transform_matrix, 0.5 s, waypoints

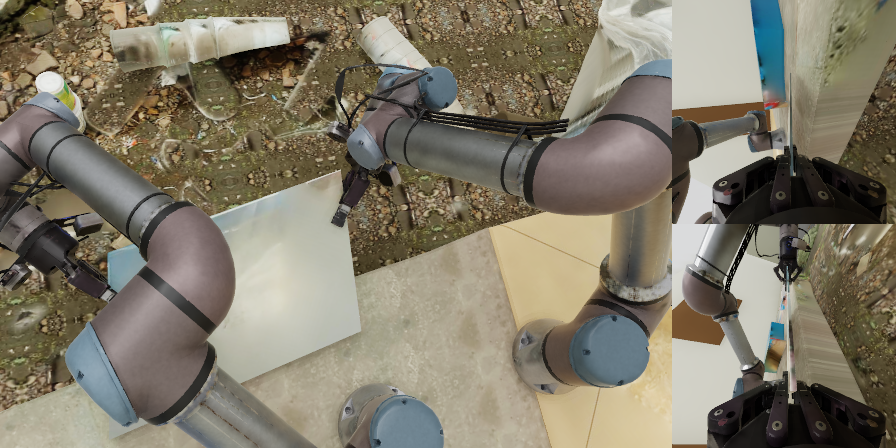R 382 145 260, -73 66 -17, 25 2 -97, 6. L 355 559 259, -81 -55 -21, 24 1 -97, 6. Camera 160 386 1232, 21 -23 -95, -33 -93 15
right matrix: 0.637 0.248 -0.730 0.382 0.750 0.022 0.661 0.145 0.180 -0.969 -0.172 0.260; gripper: 0.006
left matrix: -0.534 0.243 -0.810 0.355 0.837 0.013 -0.547 0.559 -0.122 -0.970 -0.210 0.259; gripper: 0.006

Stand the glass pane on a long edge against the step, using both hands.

right matrix: 0.416 0.768 -0.487 0.422 0.729 0.038 0.683 0.145 0.544 -0.639 -0.544 0.372; gripper: 0.000
left matrix: -0.363 0.767 -0.528 0.401 0.846 0.034 -0.532 0.559 -0.390 -0.640 -0.662 0.370; gripper: 0.000
